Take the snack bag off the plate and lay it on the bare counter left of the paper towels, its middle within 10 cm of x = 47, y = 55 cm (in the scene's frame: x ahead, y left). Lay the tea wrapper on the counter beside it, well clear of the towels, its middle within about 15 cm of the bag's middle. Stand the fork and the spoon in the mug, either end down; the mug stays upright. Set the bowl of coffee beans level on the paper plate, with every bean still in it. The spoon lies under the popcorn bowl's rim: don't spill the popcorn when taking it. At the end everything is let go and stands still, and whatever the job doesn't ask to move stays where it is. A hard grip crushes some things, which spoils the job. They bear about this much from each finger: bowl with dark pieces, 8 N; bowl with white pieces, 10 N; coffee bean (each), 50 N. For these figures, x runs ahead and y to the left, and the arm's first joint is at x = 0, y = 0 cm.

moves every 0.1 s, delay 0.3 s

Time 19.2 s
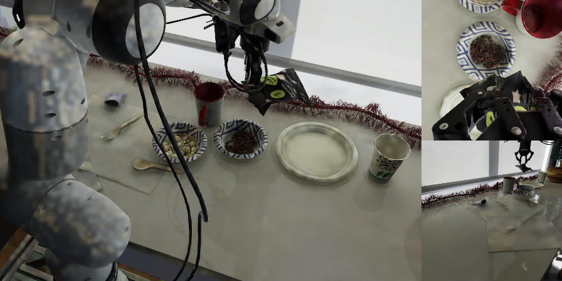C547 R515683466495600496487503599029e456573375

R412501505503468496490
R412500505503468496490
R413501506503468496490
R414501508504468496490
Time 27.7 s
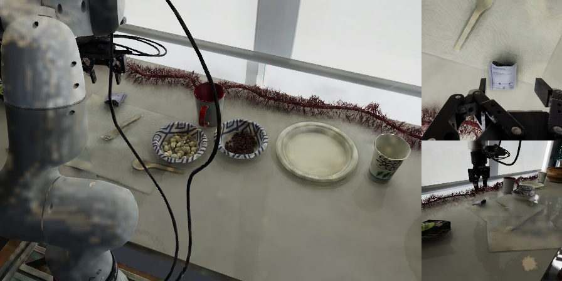C547 R421706496503600498401503510070e438582395

R499501506502498502500
R500501506502499502500
R501502504
R501502502
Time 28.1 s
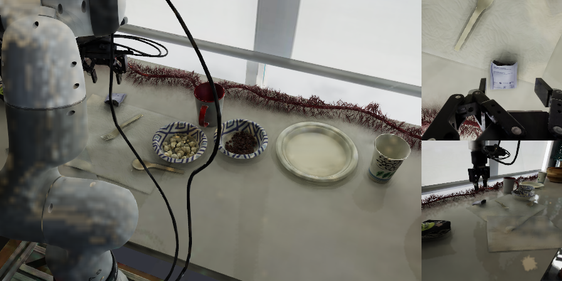C547 R421706497502600498400502510070e438582395

R501502501
hold
hold
hold
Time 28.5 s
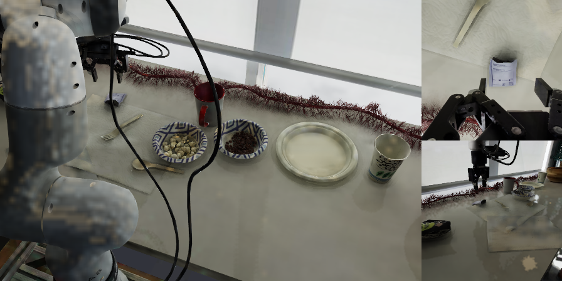C547 R421706498500600500400500509070e438582395

R499509501500500500510
R499518501500500500510
R500532501500499500507
R500543501
R501544502
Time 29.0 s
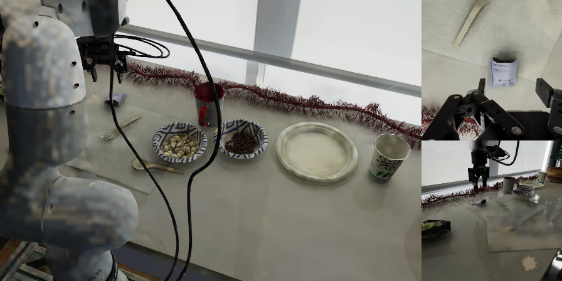C547 R421707498500600500400500509080e438582396

R501540503
R501532504
R501525505
R501519505
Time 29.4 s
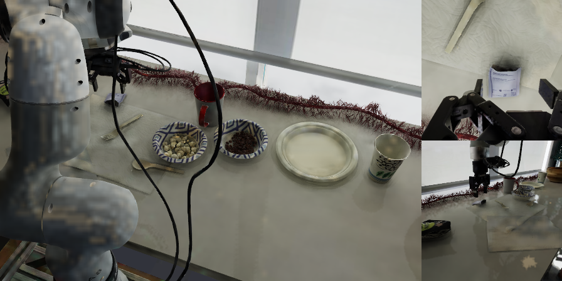C547 R421719497498600499400498510079e439586400

R501517505501499497500
R501511506501499497500
R500507506
R500504505
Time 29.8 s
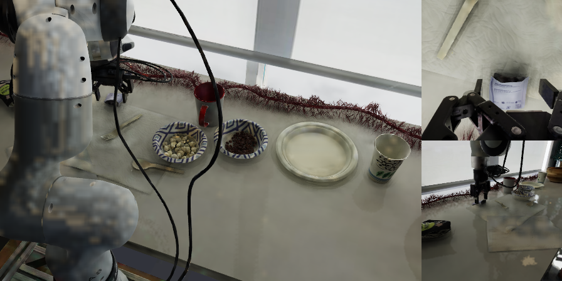C547 R421726496498600499400498509079e439589404

R500502506
R501501506
R501501505
R500501505
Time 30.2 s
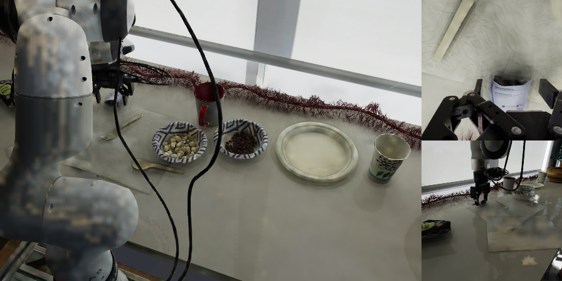C547 R421727496498600500400498508079e439590404

R500502503
R500502502
hold
hold
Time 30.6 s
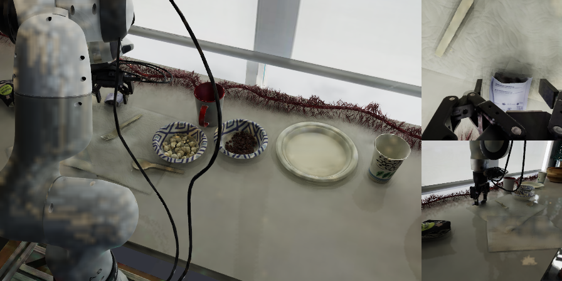C547 R421727498500600500400500507079e439590405

hold
hold
hold
R500499498
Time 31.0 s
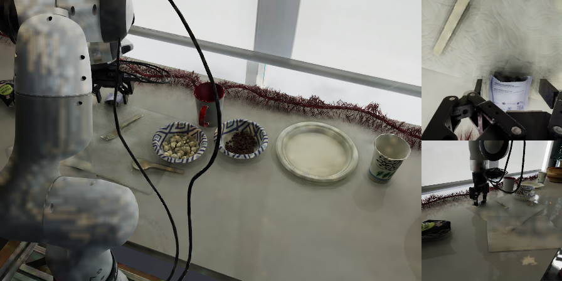C547 R421728498501600500400501508079e438591405

R500499498
R500499498
R500499498
R500499498499500500460
R500499498499500500460
R500499499499500500460
R500498499500500500460
R500488500500500500460
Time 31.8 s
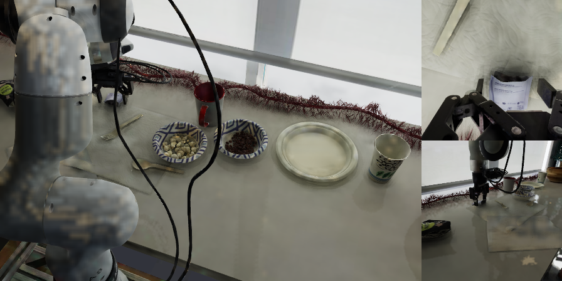C547 R421728498501600500400501508066e438591405

R499478500500500500460
R496460501500499500460
R492444501500498501460
R475445506500493501460
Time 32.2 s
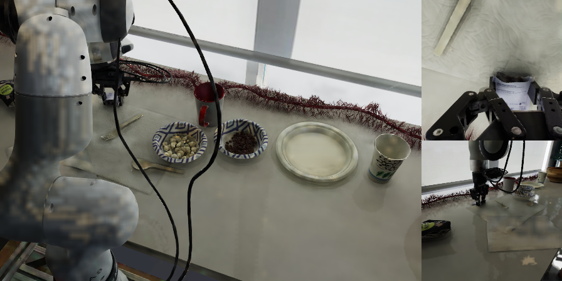C547 R422727498501600500400501508046e438590404

R460452511500489502490
R439470519499481502490
R425487526499476502490
R416499533499473502490
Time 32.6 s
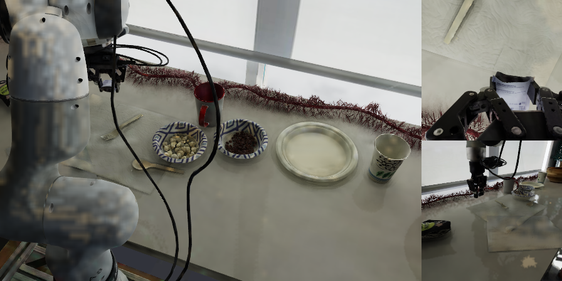C547 R417712501503600501400503505046e436587401

R414506539499471502490
R418510542499472502490
R422510544499472502490
R436516540499477502490
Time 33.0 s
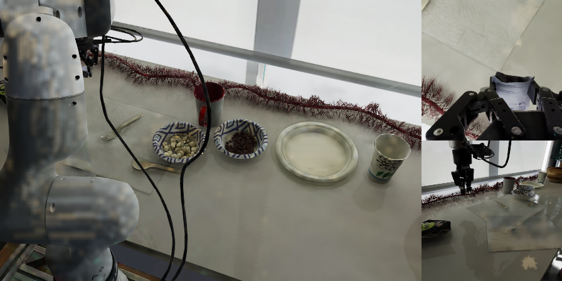C547 R394706507502600501402502481046e430590404

R447522536499480502490
R467537528499486502490
R481548521499491502490
R492549515499494502490
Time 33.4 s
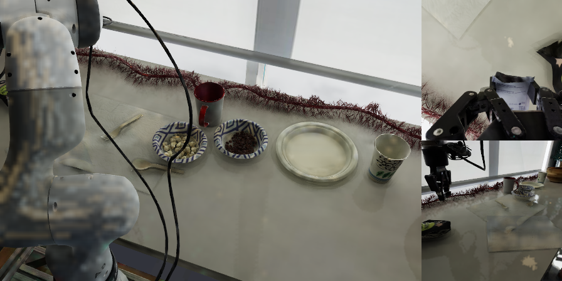C547 R372708515502600501409502459046e422602412

R496544512500496502490
R496533512502496502490
R496525512503496502490
R496515511503496502490
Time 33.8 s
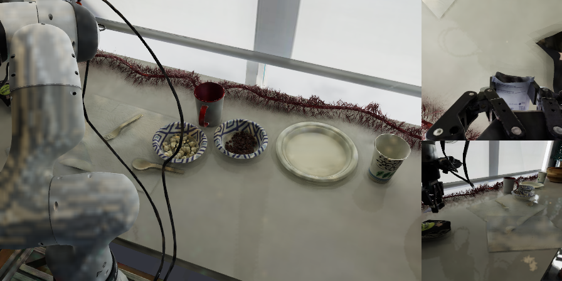C547 R369721517503600498411501455046e419612418

R496508511503497502490
R496504511503497502490
R496503510503497502490
R496503509503497502490
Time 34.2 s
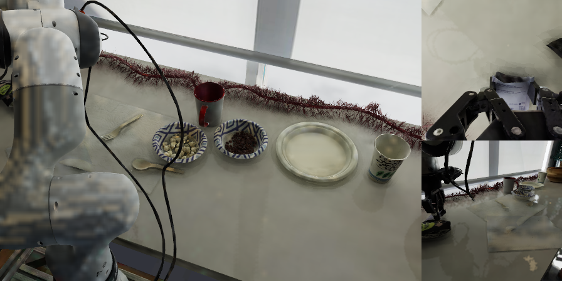C547 R369726518502600497411501455046e418616419

R496504508502497502490
R496504507502497502490
R497504505
R498503503
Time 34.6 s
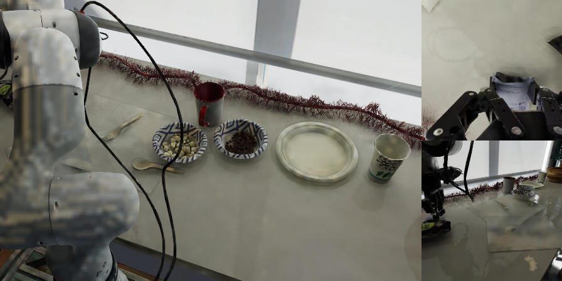C547 R368726519502600499411501454046e418617420

hold
hold
R499498499
R499498499
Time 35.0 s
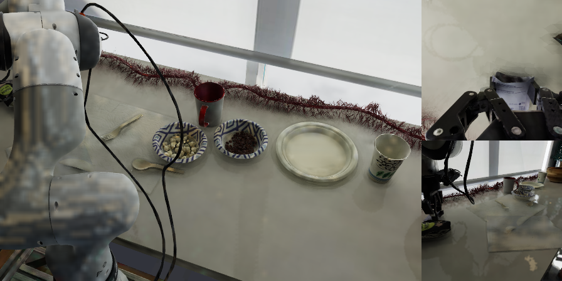C547 R368728521501600500412501452046e418618420

R499499498
R500499498
hold
hold
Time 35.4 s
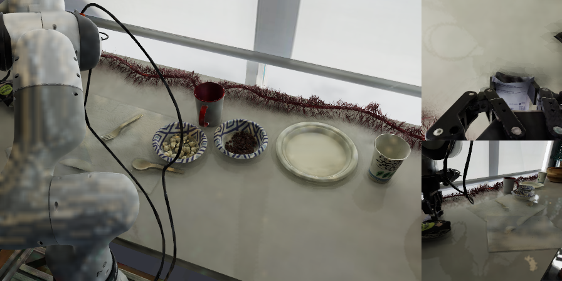C547 R368727521500600500412500452046e418618420

hold
hold
R501499499500500499520
R501499499500500499520
R501499499500500499520
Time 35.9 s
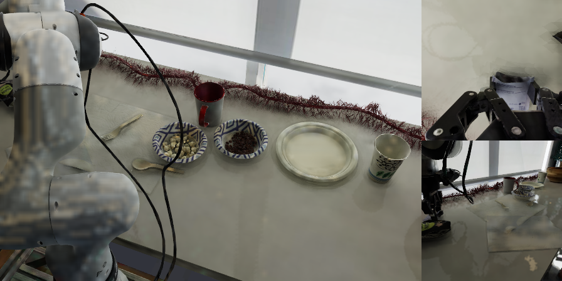C547 R367727521500600500412500452046e418618420

R501499499500500500513
hold
hold
hold
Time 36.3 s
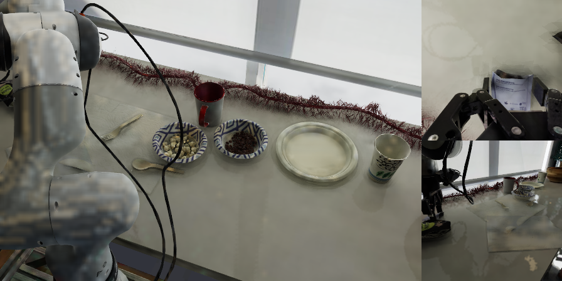C547 R367727521500600500412500452066e418618420

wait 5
R501500498
hold
R501491499
R500481500
R502465498499501500500
R503453496
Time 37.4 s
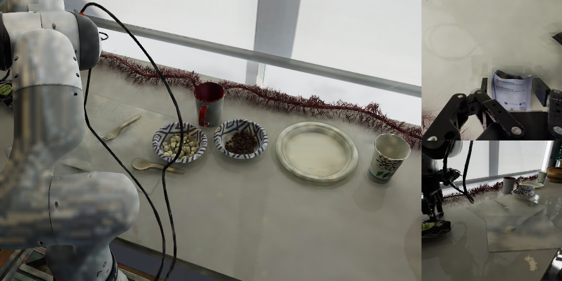C547 R368727520500600500412501452066e418617420

R515456486494507500500
R526463477491512500500
R544479465486521501500
R558491456483528501500
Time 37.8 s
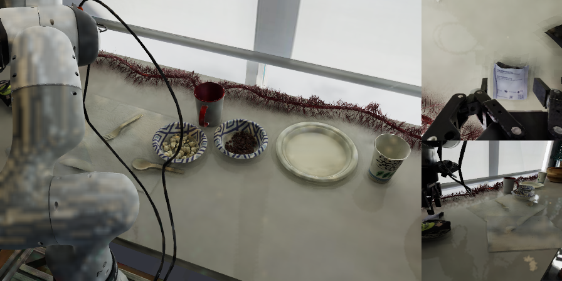C547 R368716521500600501411500454066e419612418

R567498449481534501500
R571499445480536501500
R571497442479537501500
R569495441478538501500
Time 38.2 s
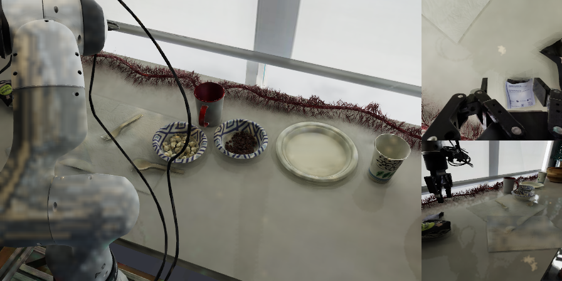C547 R383711512496599487403493476066e426604414

R567494441478538501500
R565493442479538500500
R561494445480536500500
R557493448480534500500
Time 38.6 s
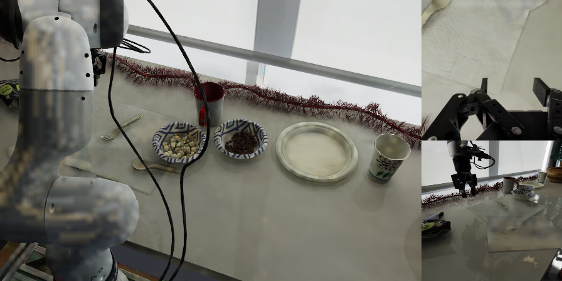C547 R407711497485594469402489515066e437597410

R546493456482529500500
R538494463484525500500
R523494474488519500500
R513495482491514500500
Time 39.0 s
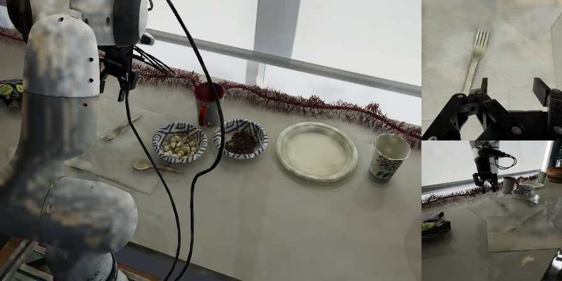C547 R428711481471587459413494549066e446592405

R502495490494508499500
R496495495496505499500
R493495498497502499500
R493495499497502499500
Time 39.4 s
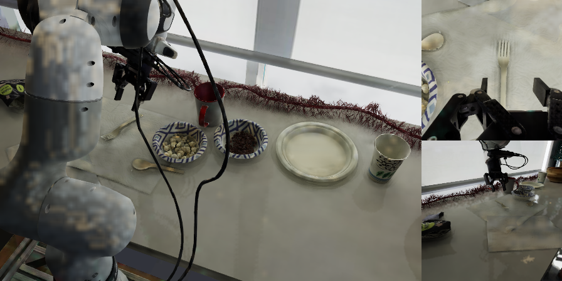C547 R437711475463583457422498563066e450590403

R494495500497501499500
R494496500497501499500
R494496501
R495497502
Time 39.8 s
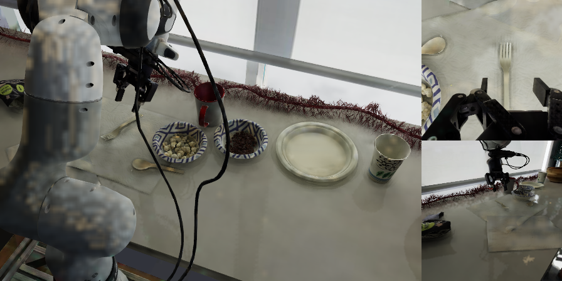C547 R436710474463582457423499564066e450589402

R498498503
R500499503
R502501502
R502502502
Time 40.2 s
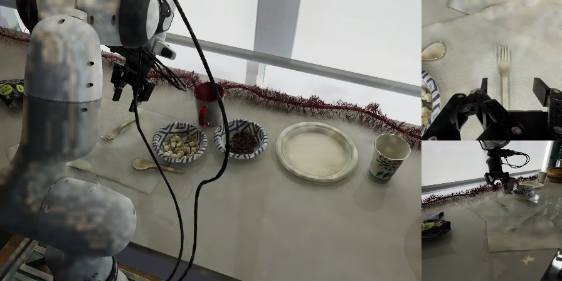C547 R434709474463582456424500565066e450589402

R502503501
R502503501
R502503500
R502503501
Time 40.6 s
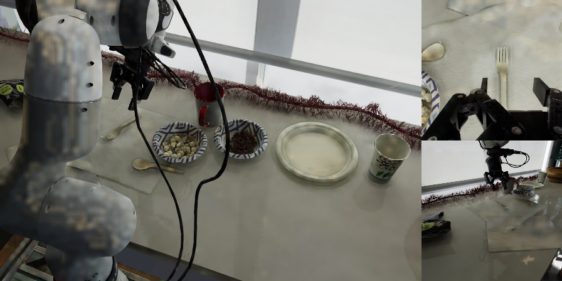C547 R434709474463582456424500565066e450589402

R502503500
R502502500
hold
hold
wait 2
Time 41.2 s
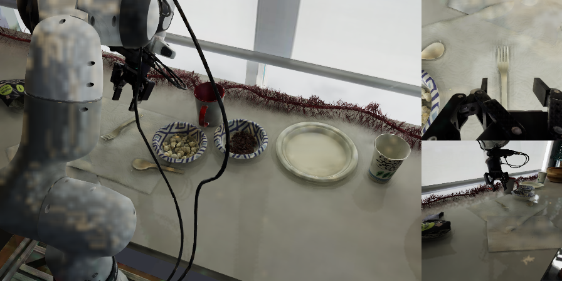C547 R435710474463582455423501564066e450590403

R501508500500500500463
R501517500500500500463
R501528500500500500466
R501538502501501500477
R501538504502501500487
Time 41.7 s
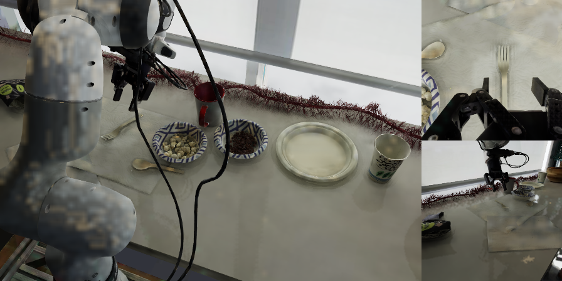C547 R435710474463581455423501564052e450591404

R501535505
R502528505
R502522506503499500500
R502514506503499500500
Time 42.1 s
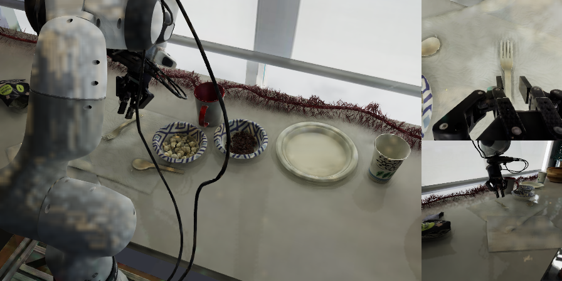C547 R435720473463580454424502565029e451594407

R502509506504499500500
R502506506504499500500
R502504505504499500500
R502504504504499500500
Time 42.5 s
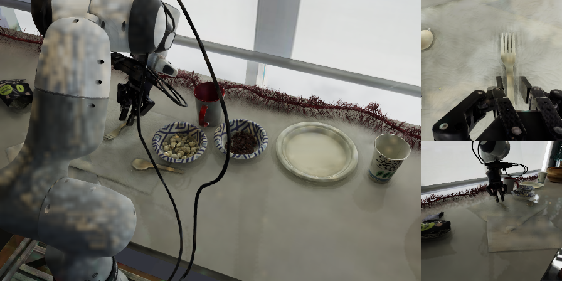C547 R435724473462580454424503565029e451597409

R502504504503499500500
R501503502
R501503500
R500502499
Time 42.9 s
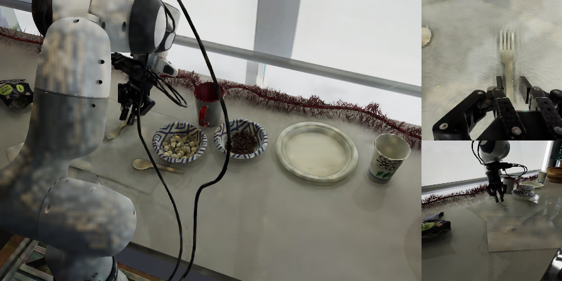C547 R435725474463581455424502565029e452597409

R499502499
R499501498
R498500499
hold
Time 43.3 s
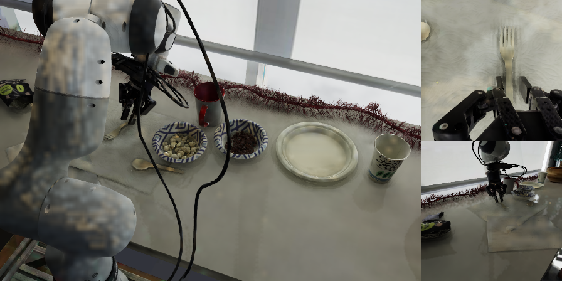C547 R436725475463582456424501565029e452597409

hold
hold
hold
hold
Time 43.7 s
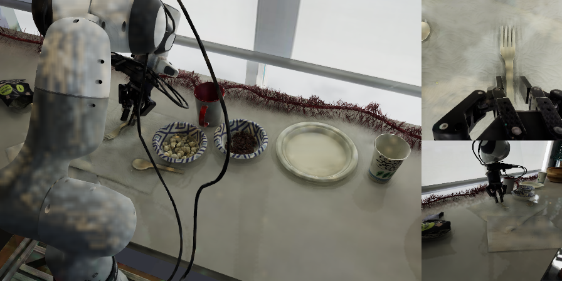C547 R435726474463582455424501565029e451597409

hold
R500499500500500500471
R499498500500500500471
R499499500500500500474
R499499500500500500484
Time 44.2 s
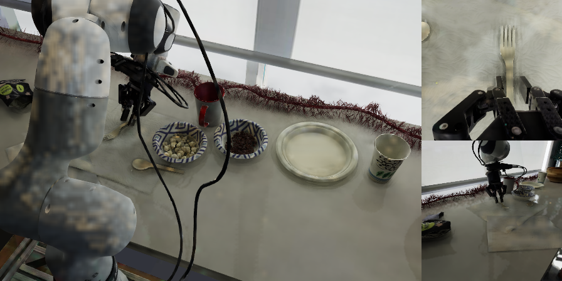C547 R435726474463582455424501564026e451597409

R500489500500500500492
R500479500500500500492
R502459500501501499492
R504442498501502497492
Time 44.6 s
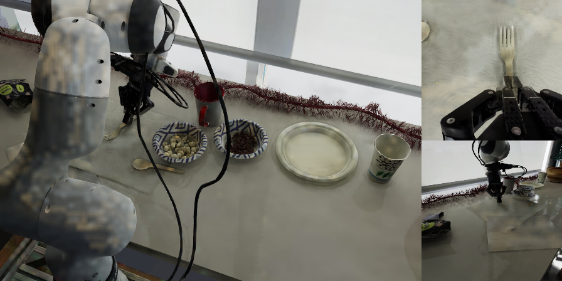C547 R435726474463582455423501564008e451596408

R518433497505508487492
R531431496509514478492
R545437494514519468492
R553444494517522461492
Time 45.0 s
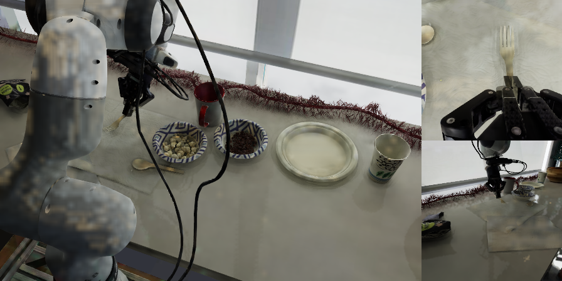C547 R437715478465585460425500566008e449591403

R555450492519523458492
R555454492520524457492
R555456493521525457492
R555457495521525458492
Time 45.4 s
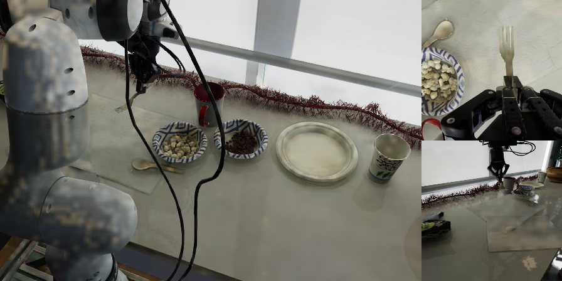C547 R453696480491597479442512581008e444578388

R557458498521524459492
R559459501522524460492
R561468503519520467492
R562476505516516473492
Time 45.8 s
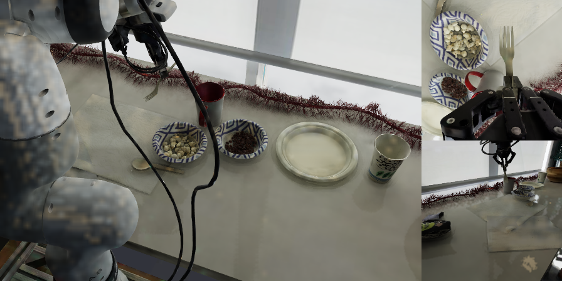C547 R470683480533594497470514594008e440570374

R559487505510511482492
R556495506507507488492
R544500507504504493492
R534504509502502496492
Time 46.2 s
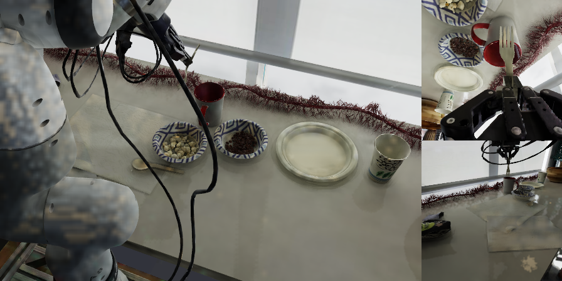C547 R488674481559580503489504599008e440569370

R522504510501501497492
R513502511501500497492
R509501511501500497492
R507500511501499497492
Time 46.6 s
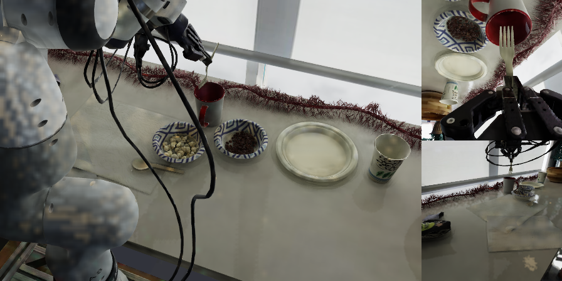C547 R498674480562578503493501600008e442569371

R507500510501500497492
R507500510501500497492
R506501508
R505502506
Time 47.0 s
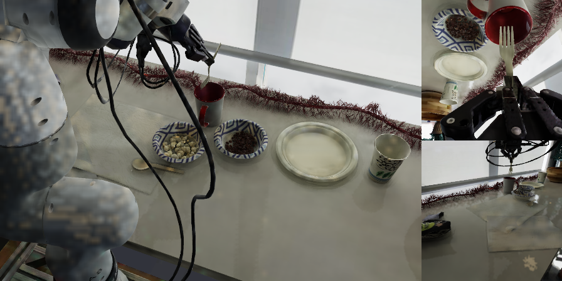C547 R499674481563578503493501600008e442569372

R502501504
hold
hold
R499499499
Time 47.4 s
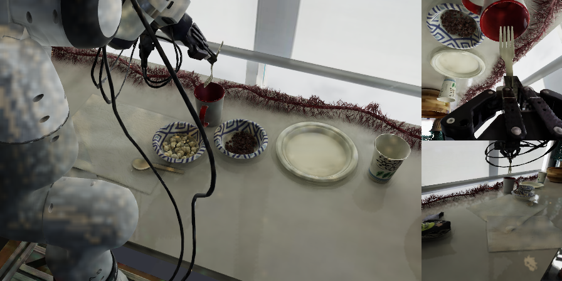C547 R500674483564577504493501600008e442570374

R500499498
R500499498
R500499498
R499499498
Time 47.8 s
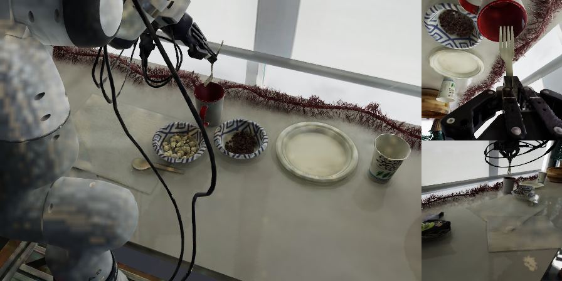C547 R500674483564576504493501600008e443570375

R499499498
R499499498
R499499498
R500508498
R500516498
R500530498
R499542499
R500550500
R501553501
R502547502
R502540502
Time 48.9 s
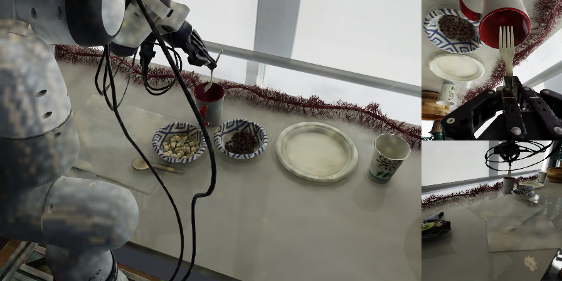C547 R500683482565576504493501600008e443572378

R503533502
R503528503
R503524503
R504521503
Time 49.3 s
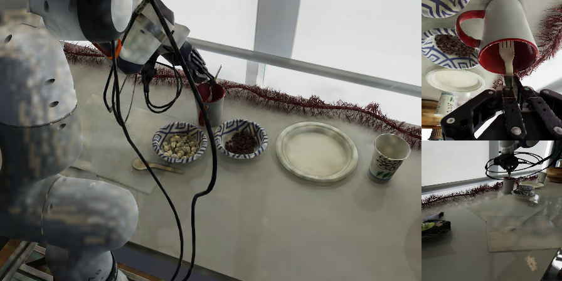C547 R499695482564576503493501600008e444575384

R504515503
R504509504
R504505504
R504503504
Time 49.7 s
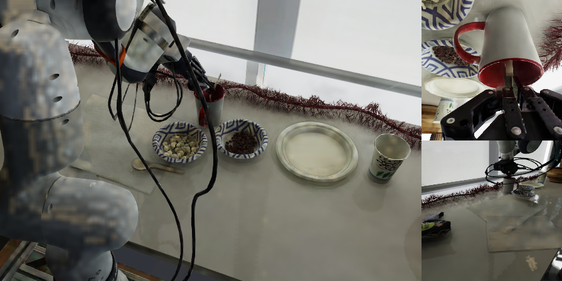C547 R499701482564577503493501600008e445576387

R504503504
R504503504
R503503504
R502502503
